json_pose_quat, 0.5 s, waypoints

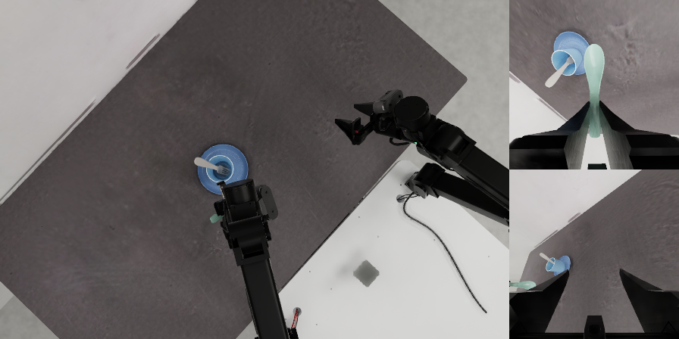R 299 -253 190, 76 23 -60, -14 -85 -50, 86. L 359 135 211, 31 16 -94, -86 46 -20, 15. Camera 340 51 1092, 4 -5 -100, -73 -68 0
{"right": {"position": [0.299, -0.253, 0.190], "rotation": [0.207, -0.878, 0.174, -0.394], "gripper": 0.086}, "left": {"position": [0.359, 0.135, 0.211], "rotation": [0.177, -0.517, 0.837, -0.012], "gripper": 0.015}}

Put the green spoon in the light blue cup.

{"right": {"position": [0.299, -0.253, 0.189], "rotation": [0.207, -0.878, 0.175, -0.394], "gripper": 0.088}, "left": {"position": [0.427, 0.084, 0.233], "rotation": [0.449, -0.399, 0.795, 0.083], "gripper": 0.000}}
